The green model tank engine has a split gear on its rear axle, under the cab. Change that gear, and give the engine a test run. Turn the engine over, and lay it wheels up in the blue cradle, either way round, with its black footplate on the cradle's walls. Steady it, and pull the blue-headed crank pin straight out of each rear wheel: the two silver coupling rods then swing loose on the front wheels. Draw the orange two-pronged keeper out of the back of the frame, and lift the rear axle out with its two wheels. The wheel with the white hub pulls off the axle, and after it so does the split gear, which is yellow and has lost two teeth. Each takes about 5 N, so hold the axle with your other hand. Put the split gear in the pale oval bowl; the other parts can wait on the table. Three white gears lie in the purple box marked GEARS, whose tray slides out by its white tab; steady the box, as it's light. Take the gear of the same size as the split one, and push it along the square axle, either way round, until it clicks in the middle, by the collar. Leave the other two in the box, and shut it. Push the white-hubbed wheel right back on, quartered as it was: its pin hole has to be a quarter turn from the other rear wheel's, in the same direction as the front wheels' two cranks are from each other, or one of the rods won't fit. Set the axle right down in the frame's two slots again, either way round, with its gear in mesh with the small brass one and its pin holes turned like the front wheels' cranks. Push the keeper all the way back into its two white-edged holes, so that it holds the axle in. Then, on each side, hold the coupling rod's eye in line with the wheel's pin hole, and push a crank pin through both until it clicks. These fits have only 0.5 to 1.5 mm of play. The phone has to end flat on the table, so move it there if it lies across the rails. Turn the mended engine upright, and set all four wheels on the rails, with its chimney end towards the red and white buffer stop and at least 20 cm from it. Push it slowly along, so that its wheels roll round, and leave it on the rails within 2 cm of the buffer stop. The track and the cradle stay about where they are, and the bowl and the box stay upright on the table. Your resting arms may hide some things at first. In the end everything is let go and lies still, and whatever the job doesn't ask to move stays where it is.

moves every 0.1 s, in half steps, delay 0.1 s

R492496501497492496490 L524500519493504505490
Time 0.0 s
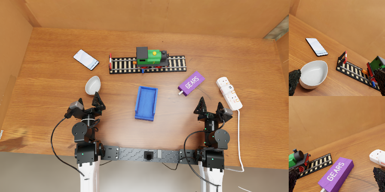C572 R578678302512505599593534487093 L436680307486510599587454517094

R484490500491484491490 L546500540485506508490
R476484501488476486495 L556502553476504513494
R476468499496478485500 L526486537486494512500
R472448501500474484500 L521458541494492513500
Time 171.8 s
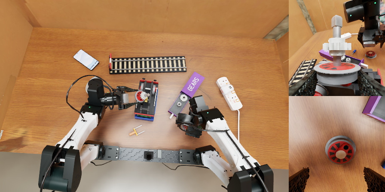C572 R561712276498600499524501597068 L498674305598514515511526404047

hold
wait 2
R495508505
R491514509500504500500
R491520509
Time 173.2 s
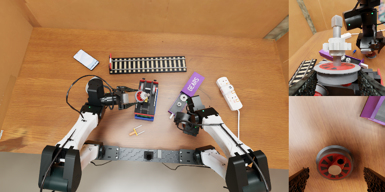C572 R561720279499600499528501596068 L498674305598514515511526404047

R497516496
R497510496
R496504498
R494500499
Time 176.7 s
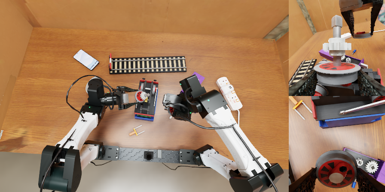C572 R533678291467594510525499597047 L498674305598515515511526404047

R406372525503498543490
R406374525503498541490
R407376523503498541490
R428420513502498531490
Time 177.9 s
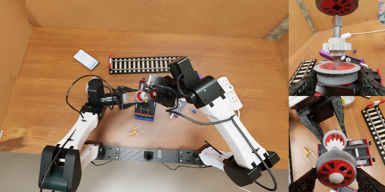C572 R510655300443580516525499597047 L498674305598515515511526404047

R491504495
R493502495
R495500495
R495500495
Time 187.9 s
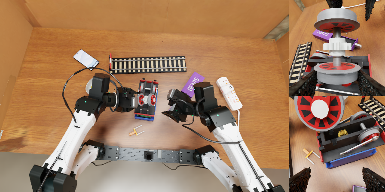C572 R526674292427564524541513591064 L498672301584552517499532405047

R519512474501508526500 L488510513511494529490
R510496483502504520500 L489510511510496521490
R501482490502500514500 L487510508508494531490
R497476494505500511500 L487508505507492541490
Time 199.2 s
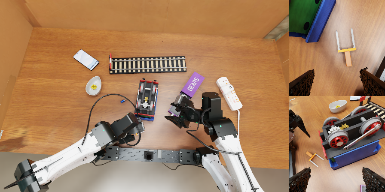C572 R529677288420554528543518588064 L485705271524595518533509406058

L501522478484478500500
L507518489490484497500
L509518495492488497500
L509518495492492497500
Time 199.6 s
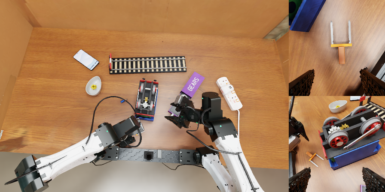C572 R529677288420554528543518588064 L483710268520597514542504410058

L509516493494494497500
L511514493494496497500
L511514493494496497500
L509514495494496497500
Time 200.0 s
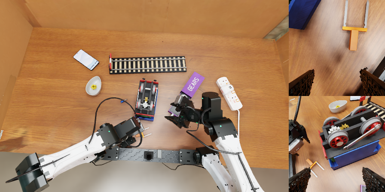C572 R529677288420554528543518588064 L483713268520597513545503411058

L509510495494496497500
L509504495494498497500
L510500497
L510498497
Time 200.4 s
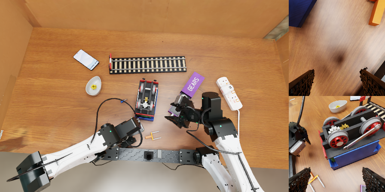C572 R529677288420554528543518588064 L483715267519597512547502412058

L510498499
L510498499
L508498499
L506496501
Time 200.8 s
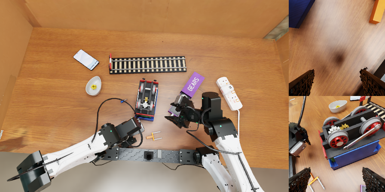C572 R529677288420554528543518588064 L484716267519597511546501411058

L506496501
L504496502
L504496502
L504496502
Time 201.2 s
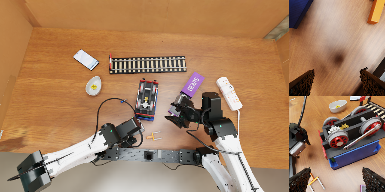C572 R529677288420554528543518588064 L484716267520597510546500411058

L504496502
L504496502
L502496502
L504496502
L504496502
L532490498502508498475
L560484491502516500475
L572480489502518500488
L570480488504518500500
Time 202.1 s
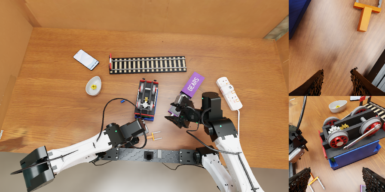C572 R529677288420554528543518588064 L490714265521597508541499409034

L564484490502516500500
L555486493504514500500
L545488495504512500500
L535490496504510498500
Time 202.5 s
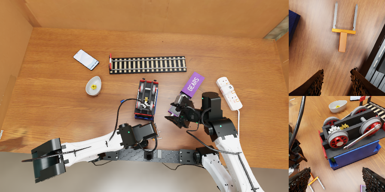C572 R529677288420554528543518588064 L501712263522597506531499405034

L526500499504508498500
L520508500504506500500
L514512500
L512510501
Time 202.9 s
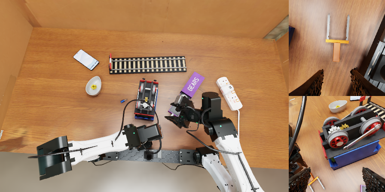C572 R529677288420554528543518588064 L505713262523597505528499404034

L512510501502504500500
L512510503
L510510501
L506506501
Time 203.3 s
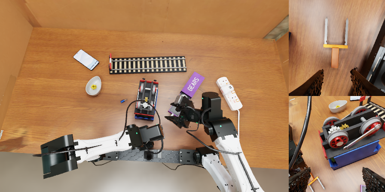C572 R529677288420554528543518588064 L507715262523597505527499404034

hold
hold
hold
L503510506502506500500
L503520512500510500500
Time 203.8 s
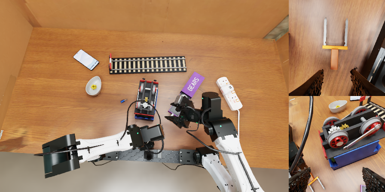C572 R529677288420554528543518588064 L508715262523597505527499404034

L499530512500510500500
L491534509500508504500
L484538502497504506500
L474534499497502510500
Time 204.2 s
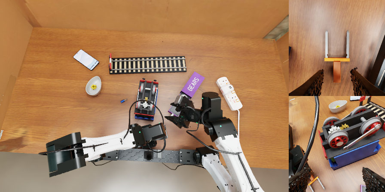C572 R529677288420554528543518588064 L512717264527596506522500403034

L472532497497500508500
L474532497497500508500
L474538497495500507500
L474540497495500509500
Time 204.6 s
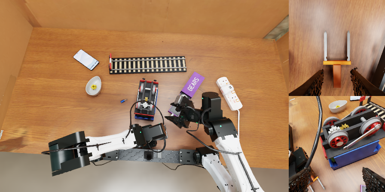C572 R529677288420554528543518588064 L512720264527596506522500402034

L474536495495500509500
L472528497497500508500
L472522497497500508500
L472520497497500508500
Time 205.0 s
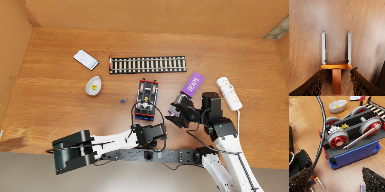C572 R529677288420554528543518588064 L513722264526596506522500402034

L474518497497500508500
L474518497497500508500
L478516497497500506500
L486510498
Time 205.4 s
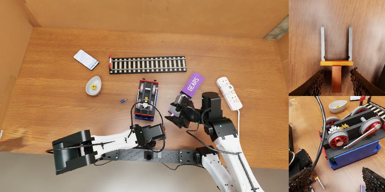C572 R529677288420554528543518588064 L511723263524597505522500402034

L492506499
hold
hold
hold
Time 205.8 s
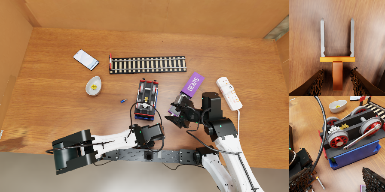C572 R529677288420554528543518588064 L509724263523597505522499402034

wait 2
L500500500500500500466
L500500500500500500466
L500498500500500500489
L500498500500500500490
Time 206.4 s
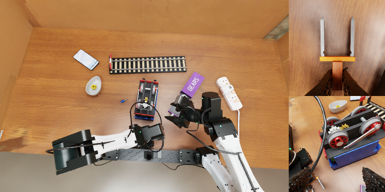C572 R529677288420554528543518588064 L509725263523597504521499402011

L502498500500500500490
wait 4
L500466502500496500490
L498432502502492500490
L503390508505478495490
L522356519510462483490
L527348523513452479490
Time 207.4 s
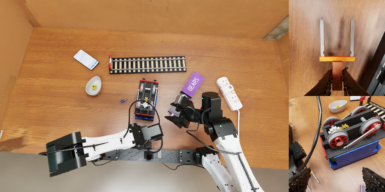C572 R529677288420554528543518588064 L504716262515599502526498403011

L519356524513446479490
L512390522512444483490
L510414519512442483490
L506438519512442485490
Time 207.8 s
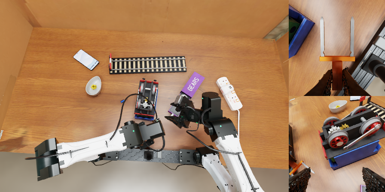C572 R529677288420554528543518588064 L504698264518598509549499413011

L502448518512440487490
L502456518512440487490
L502458520512440485490
L502464520512440485490
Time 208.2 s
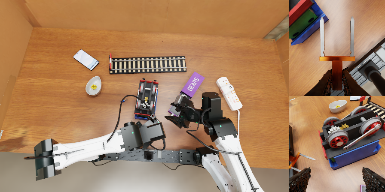C572 R529677288420554528543518588064 L502694266515598516571501429011

L500466520514442486490
L500468518514442486490
L498470518514442486490
L498470520514440486490
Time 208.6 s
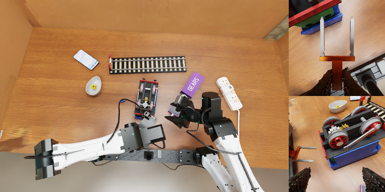C572 R529677288420554528543518588064 L500693267510597522587502451011

L498470520514440488490
L503472523514452488490
L507476525513462490490
L507478527511472491490
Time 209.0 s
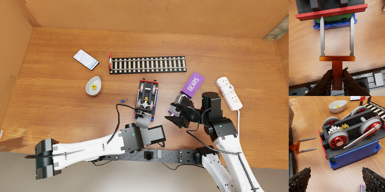C572 R529677288420554528543518588064 L498692269506596527597501475011

L507478527511478493490
L509480527509486493490
L513480530509492493490
L513480526509496495490
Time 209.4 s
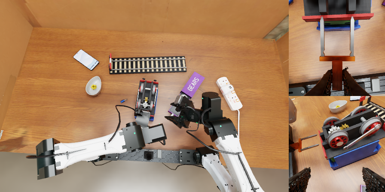C572 R529677288420554528543518588064 L498692271505596528599500483011

L514480520509498493490
L514480516509498495490
L512480516509498495490
L512480514509498495490
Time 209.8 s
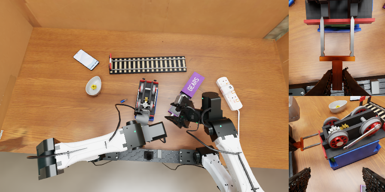C572 R529677288420554528543518588064 L498692272504596528599500484011

L510480513509498493490
L508484513509498495490
L505488509506498497490
L503492506
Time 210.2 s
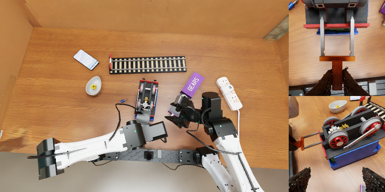C572 R529677288420554528543518588064 L499690273506595530599499485011

L502496502
hold
hold
hold
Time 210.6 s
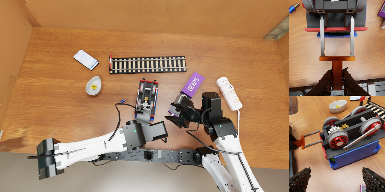C572 R529677288420554528543518588064 L500689274506595532599499485011

L500498502
L500498504
L497498506
L497498508
L499498508
L499498506
L499498506
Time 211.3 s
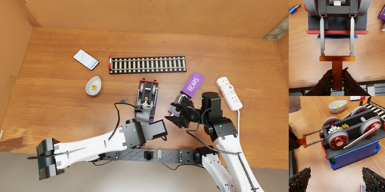C572 R529677288420554528543518588064 L499689275506595532599498487011

L501498506
L502498504
L502498504
L502498504
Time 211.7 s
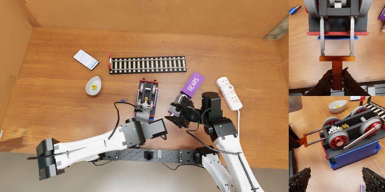C572 R529677288420554528543518588064 L499689276506595532599498486011

hold
hold
hold
hold
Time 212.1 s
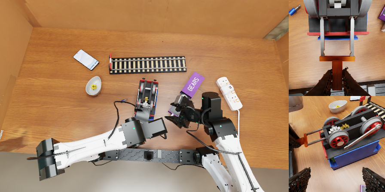C572 R529677288420554528543518588064 L499689276506595531599498485011

hold
hold
L502500500
L504502500
L504502500
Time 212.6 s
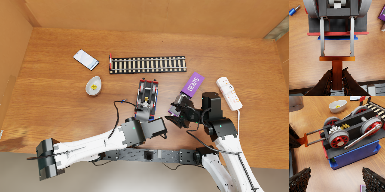C572 R529677288420554528543518588064 L499689276506595531599498485011

L504504500
L500502502
L498502502
hold
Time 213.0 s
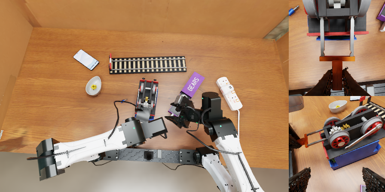C572 R529677288420554528543518588064 L500689276507595531599497485011

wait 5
L500502500502498504490
L502502500503496504490
L504502500503496504490
L502502498503496504490
L502504498503494504490
L502504498503494504490
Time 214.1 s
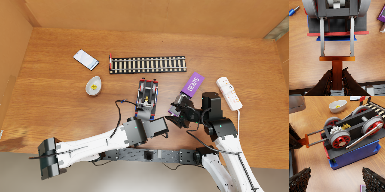C572 R529677288420554528543518588064 L500689277505595532599499486011

L502502498503494504490
L500500496
L496498498
L496498498
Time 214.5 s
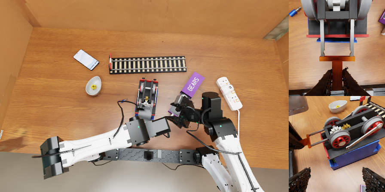C572 R529677288420554528543518588064 L501689277504595532599500488011

L496498498
L497498496
L497498496
L497498496
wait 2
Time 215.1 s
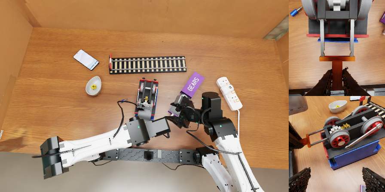C572 R529677288420554528543518588064 L500689277503594533599501489011

hold
hold
hold
hold
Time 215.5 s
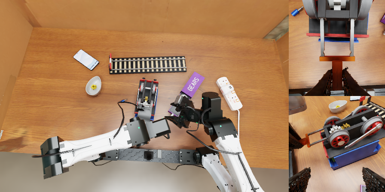C572 R529677288420554528543518588064 L500689277502594533599501489011

hold
L502500504500504498490
L501500508498508498490
L502500518498506498490
L505500527498506498490
L506500535
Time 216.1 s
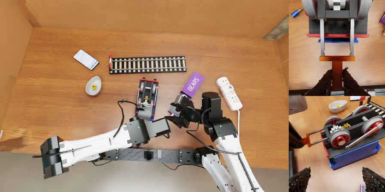C572 R529677288420554528543518588064 L500689278503594533599502488011

L508500537
L508500537
L506500531
L507502529
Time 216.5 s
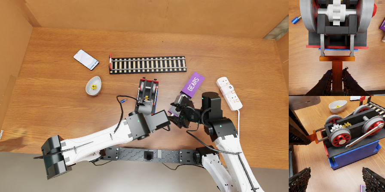C572 R529677288420554528543518588064 L501689283503594533599501488011

L505502523
L503504523
L503504525
L505502529
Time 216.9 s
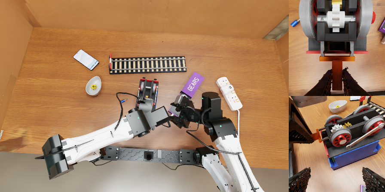C572 R529677288420554528543518588064 L501689285503594533599501487011

L505502527
L503504523
L502504518
L502504516
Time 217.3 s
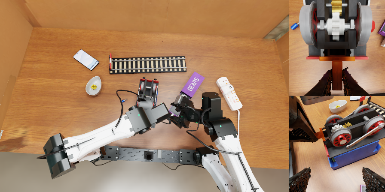C572 R529677288420554528543518588064 L502689287503595532599501487011

L502504514
L502504514
L502504514
L500504514
